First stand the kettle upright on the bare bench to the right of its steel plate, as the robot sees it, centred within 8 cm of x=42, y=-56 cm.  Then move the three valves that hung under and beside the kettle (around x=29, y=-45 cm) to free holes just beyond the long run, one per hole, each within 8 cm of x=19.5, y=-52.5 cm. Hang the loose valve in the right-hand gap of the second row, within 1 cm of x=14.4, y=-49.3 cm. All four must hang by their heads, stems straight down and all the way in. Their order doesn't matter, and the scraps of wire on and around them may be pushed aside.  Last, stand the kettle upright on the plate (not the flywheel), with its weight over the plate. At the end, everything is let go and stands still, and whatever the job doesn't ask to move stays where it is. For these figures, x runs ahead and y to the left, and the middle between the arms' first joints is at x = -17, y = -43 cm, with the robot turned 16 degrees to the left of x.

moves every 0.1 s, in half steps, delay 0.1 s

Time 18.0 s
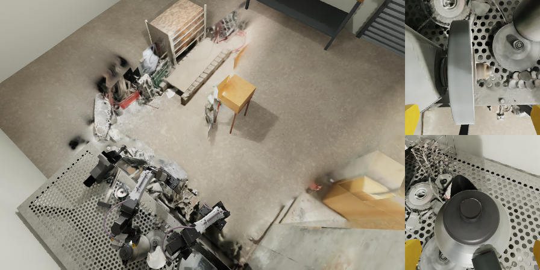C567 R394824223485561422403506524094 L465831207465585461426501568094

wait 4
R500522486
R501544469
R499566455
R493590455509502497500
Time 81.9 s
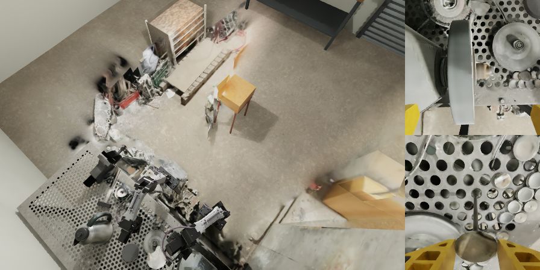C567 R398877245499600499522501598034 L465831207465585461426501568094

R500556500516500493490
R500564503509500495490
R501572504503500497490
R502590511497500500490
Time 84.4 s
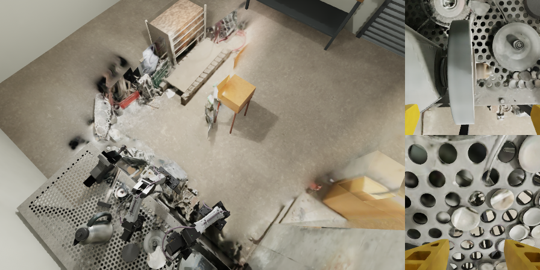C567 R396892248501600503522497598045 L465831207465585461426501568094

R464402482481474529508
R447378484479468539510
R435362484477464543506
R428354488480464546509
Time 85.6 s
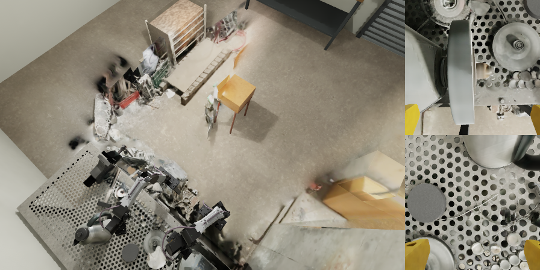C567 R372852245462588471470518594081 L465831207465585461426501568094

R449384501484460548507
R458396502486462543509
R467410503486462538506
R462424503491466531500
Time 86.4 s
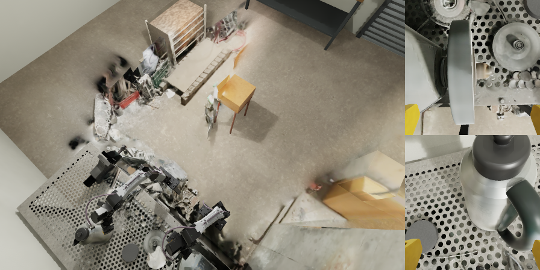C567 R350833247446568450440512579093 L465831207465585461426501568094

R457456483492478515500
R465460483492478515500
R468458483490480515500
R465460486490484515500
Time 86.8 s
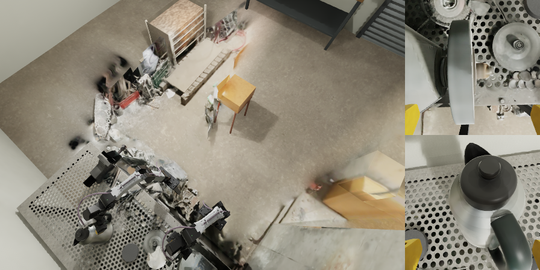C567 R340832247447564444433509574093 L465831207465585461426501568094

R472464488491486514500
R479464487491486511500
R483462488491488511500
R485460490491490511500
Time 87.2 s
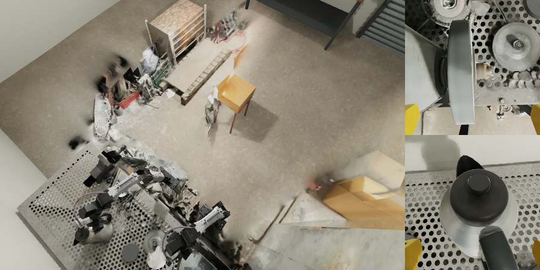C567 R335833246447561441430507571093 L465831207465585461426501568094

R488462490491490511500
R486462488491490511500
R485464490490492510500
R492464491491492508500
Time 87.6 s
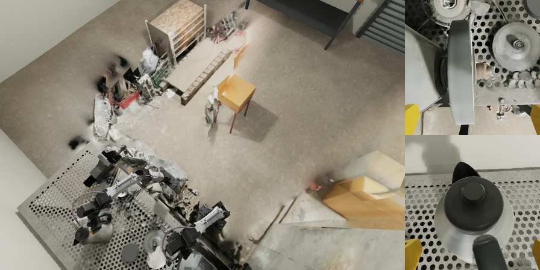C567 R332832246447559439427506569093 L465831207465585461426501568094

R497464491493494507500
R500462492493494507500
R503462492493496507500
R503464492491496505500
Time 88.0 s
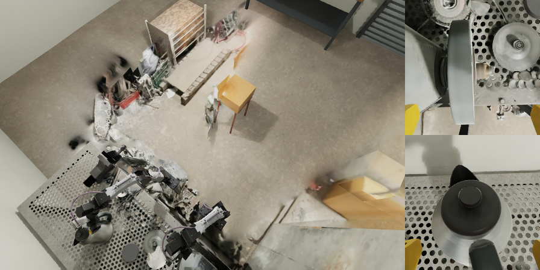C567 R331832246448559438426506567093 L465831207465585461426501568094

R502464493491496505500
R503470494493498504500
R503480497
R501488499
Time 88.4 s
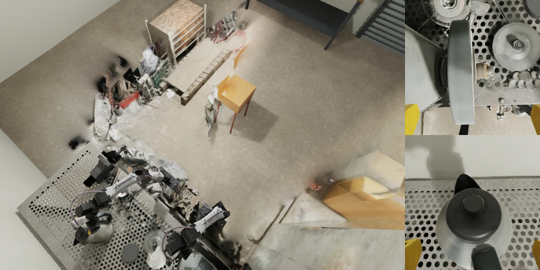C567 R331829245448556436425506566093 L465831207465585461426501568094

R500492500
R500492500
hold
hold
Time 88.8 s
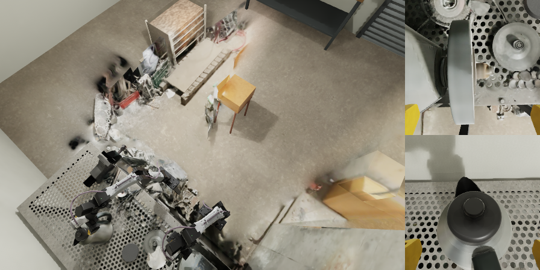C567 R331828245447555435425506566093 L465831207465585461426501568094

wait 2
R493522484
R485546467500498500500
R487552471
R483586467507500490500
R477600458509500489500
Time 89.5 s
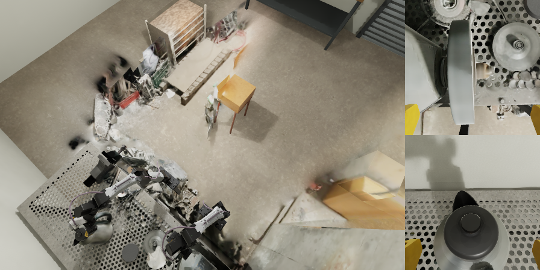C567 R327827242445550433425505566093 L465831207465585461426501568094

R475604453509500489500
R477604453510500490500
R488574467507500493500
R499542482506500495500
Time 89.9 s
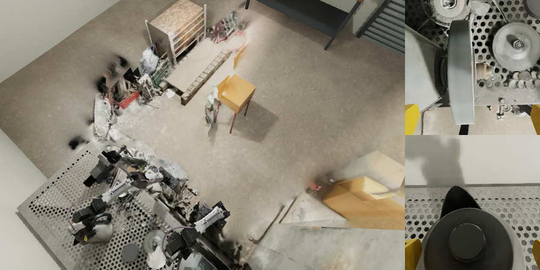C567 R322839236447553434425506566093 L465831207465585461426501568094

R505524490
R506518492
R506520492
R506520492
R504518493504500499460
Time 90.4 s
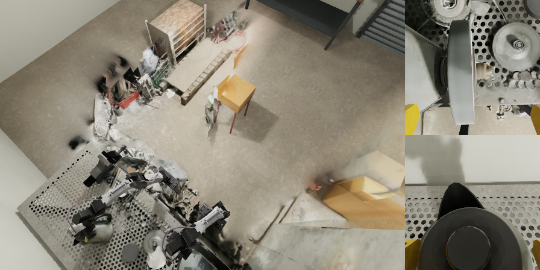C567 R322841235447553434425507565093 L465831207465585461426501568094

R502518496504502499460
R500514500504502499460
R500514500504502499460
R500514500504502499460
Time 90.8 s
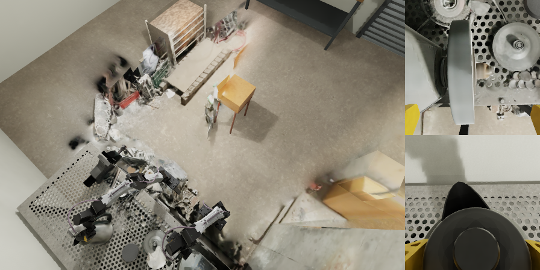C567 R322841234448554434424507565074 L465831207465585461426501568094

R500488500
R500462500503500500490
R499428501
R499396501496500507490
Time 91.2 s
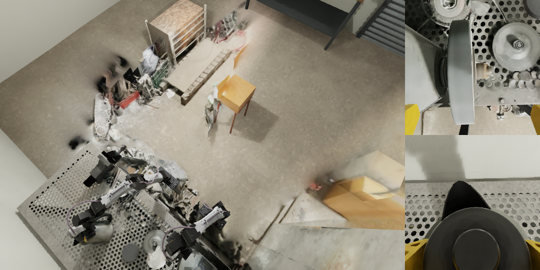C567 R323841234449558436425507566074 L465831207465585461426501568094

R497396500490500512490
R497398503484498518490
R500400506482498519490
R500400506482498519490
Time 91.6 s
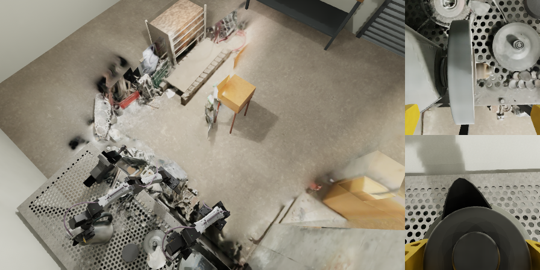C567 R322841233452563439426507567074 L465831207465585461426501568094

R500400506482498519490
R500400506482498519490
R500402506482498519490
R501410507484498518490
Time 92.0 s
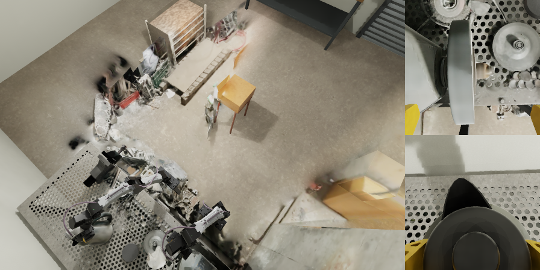C567 R322839233451562439426507567074 L465831207465585461426501568094

R505426506485498514490
R510442505490498510490
R513450507493498507490
R513452507493498507490
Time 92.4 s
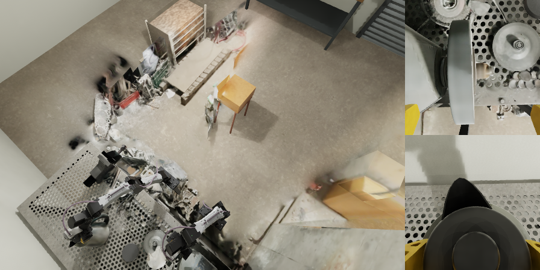C567 R321835233448558437426506567074 L465831207465585461426501568094

R511458506494498505490
R508472506496498504490
R503492503
R497510500
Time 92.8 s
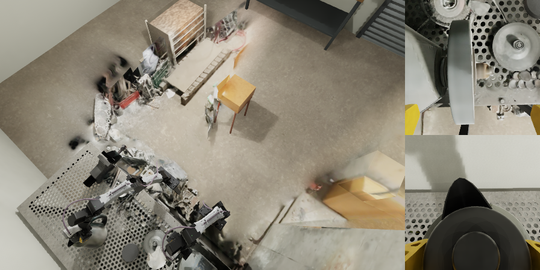C567 R323828234447554434425506566074 L465831207465585461426501568094

R493522498
R492526497
R493524498
R493524498
R494524497
R494524497
R494524497
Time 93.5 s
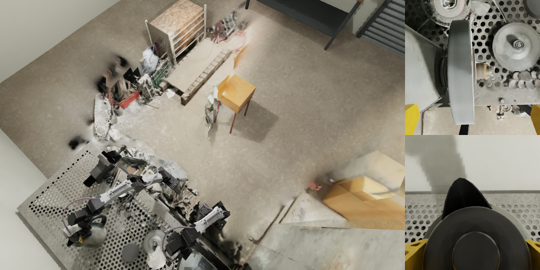C567 R323826234447553434425506565074 L465831207465585461426501568094

R496526496504500496490
R497524497504500496490
R497522497
R497522497
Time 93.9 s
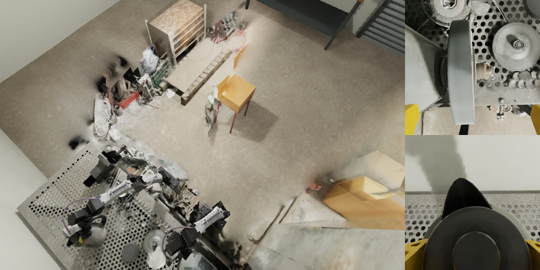C567 R323827234447553434425506565074 L465831207465585461426501568094

R497518497
R497514497
R497510497
R499506499
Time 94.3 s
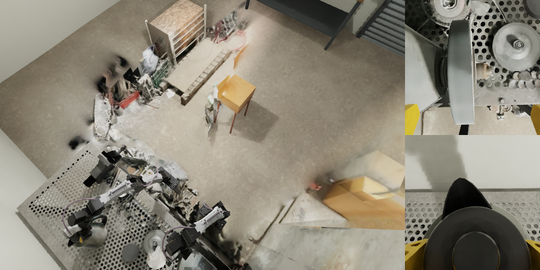C567 R323829233447554434425506565074 L465831207465585461426501568094

R529496490500498500490
R557490479500494500490
R561484481499494501490
R587452476494490505490
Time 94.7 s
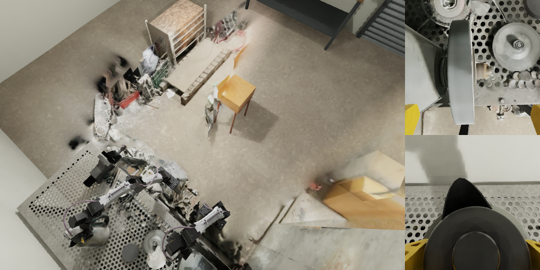C567 R324837232450559437425506565074 L465831207465585461426501568094

R600414475487488510490
R608396475484488512490
R584408487486494511490
R578424487488494508490
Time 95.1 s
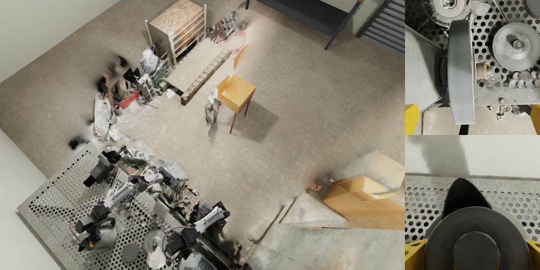C567 R336836226455560433420506559074 L465831207465585461426501568094

R578438487490496507490
R590444484491494505490
R572442489491498505490
R578434487489496505490
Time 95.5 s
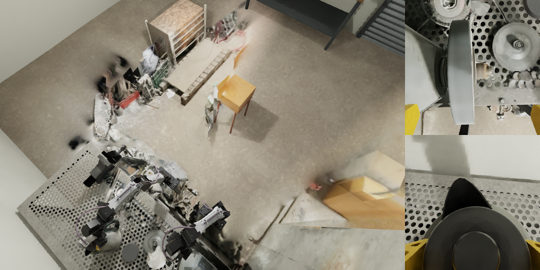C567 R346835222458560432417505555074 L465831207465585461426501568094

R582430488487496507490
R592430487487494507490
R571432494487498507490
R572432492487498507490
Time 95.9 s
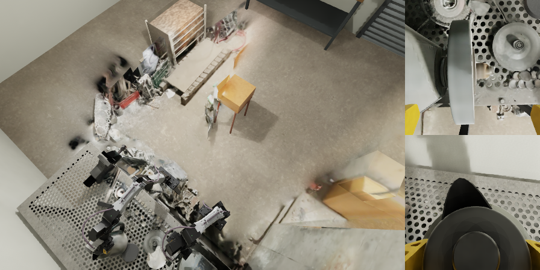C567 R357834217462560429414505551074 L465831207465585461426501568094

R575436492489496505490
R584438490489496505490
R591446486489496505490
R592456487489496502490
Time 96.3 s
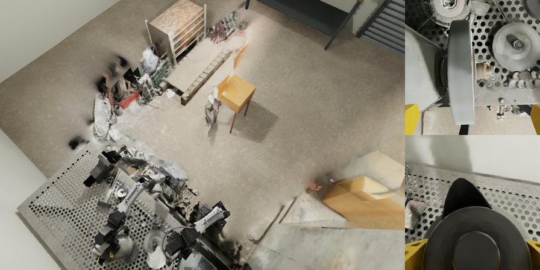C567 R368832212465559427411505546074 L465831207465585461426501568094

R575472492489500502490
R555484500489504502490
R529488511490508504490
R512486519491510505490
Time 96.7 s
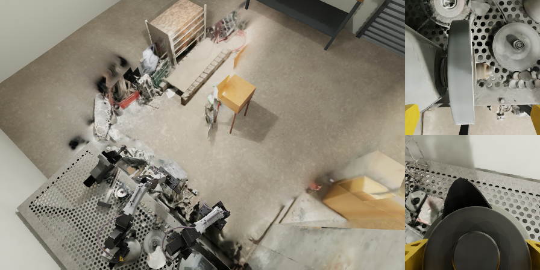C567 R379836207470558424409507541074 L465831207465585461426501568094

R504492516494510503490
R501502507497508503490
R493508496501506501490
R488512487504506499490
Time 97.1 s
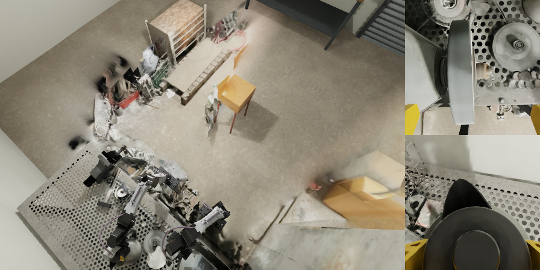C567 R379836208468555423410507543074 L465831207465585461426501568094

R484516480507506499490
R478520468509506497490
R484520474507506499490
R486518483504506499490
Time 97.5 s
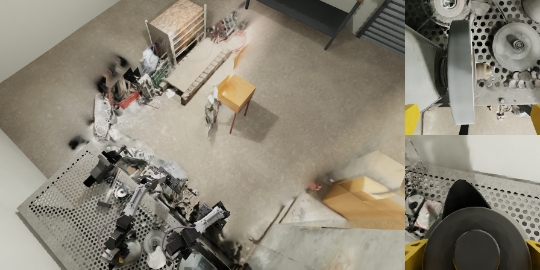C567 R378836205468557424410506543074 L465831207465585461426501568094

R492518491504506499490
R493518493504506499490
R493516493504506499490
R490518493504506499490
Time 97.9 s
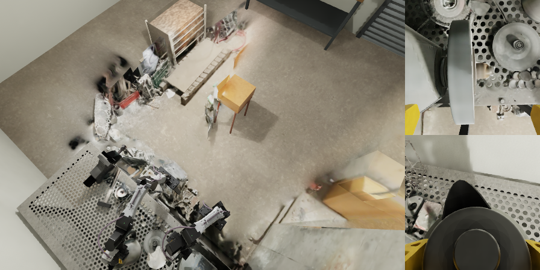C567 R378836204468557424410506543073 L465831207465585461426501568094

R493516496504506499521
R496516498504504499521
R497516500504502499518
R503532503510500496500
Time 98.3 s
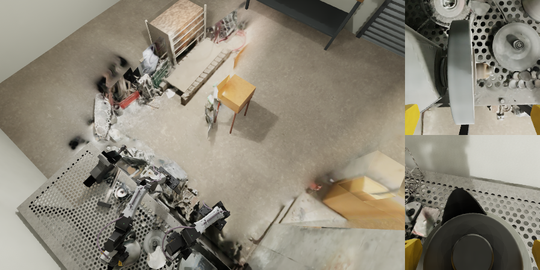C567 R376834203465555424411506545093 L465831207465585461426501568094

R504534502510500496500
R504532502509500495500
R515506513507498496500
R526480528507496496500
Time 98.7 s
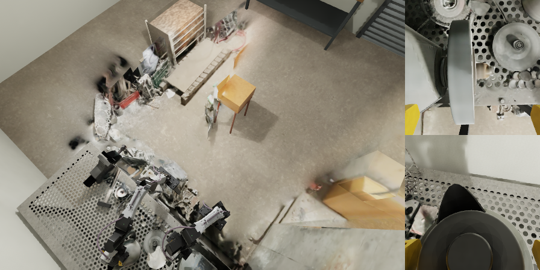C567 R376837204465557426412506546093 L465831207465585461426501568094

R531446539500496500500
R534414548493496504500
R538388563484498507500
R540372575480498508500
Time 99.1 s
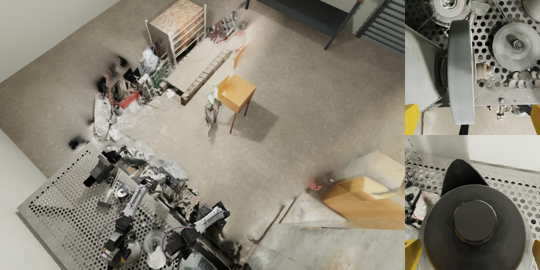C567 R379835209467562429411506546093 L465831207465585461426501568094

R539400573483498508500
R535448563490498504500
R528492548
R522508535
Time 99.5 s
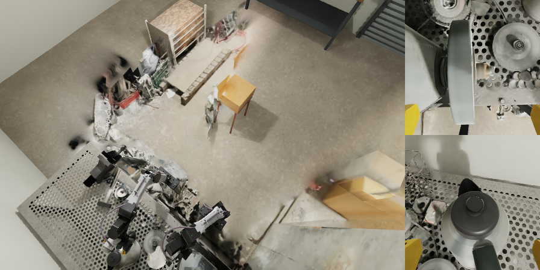C567 R384821219465554424411506545093 L465831207465585461426501568094

R519502529
R519490529
R519484529
R519484529
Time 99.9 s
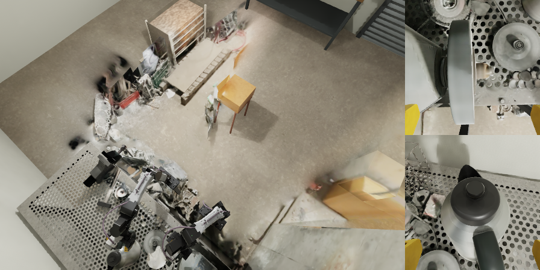C567 R386823222466556425411506545093 L465831207465585461426501568094

R518488527
R515490524
R512490519
R511492514
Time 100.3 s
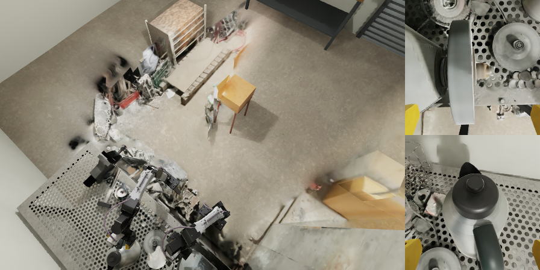C567 R387822224466556425411506545093 L465831207465585461426501568094

R510492513
R511492512
R511490512
R510490510
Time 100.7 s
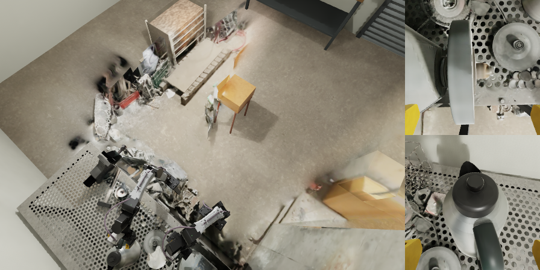C567 R387822225466556424411506545093 L465831207465585461426501568094

R505494506
hold
R500504500
R500504500
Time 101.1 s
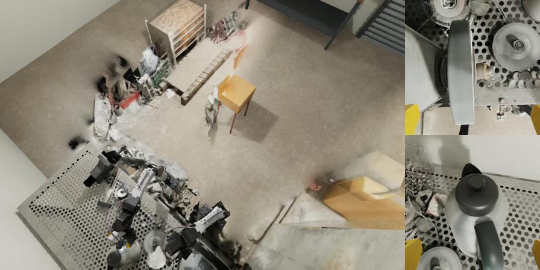C567 R388821226466555424411506545093 L465831207465585461426501568094

hold
hold
hold
hold
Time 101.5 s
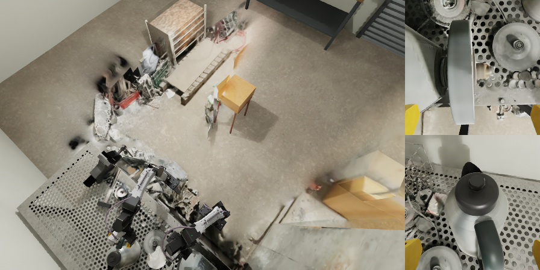C567 R388821226466555424411506545093 L465831207465585461426501568094

hold
hold
hold
hold
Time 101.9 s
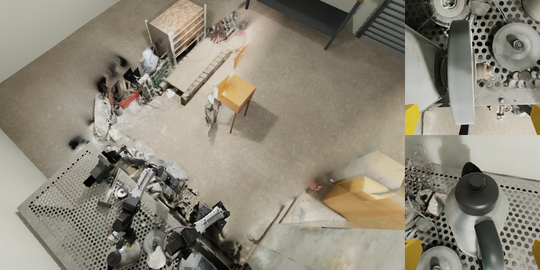C567 R388821226466555424411506545093 L465831207465585461426501568094

hold
hold
hold
hold
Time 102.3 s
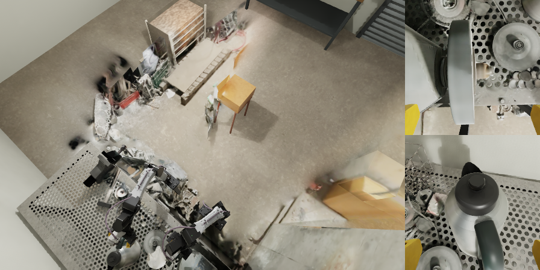C567 R388821226466555424411506545093 L465831207465585461426501568094

done
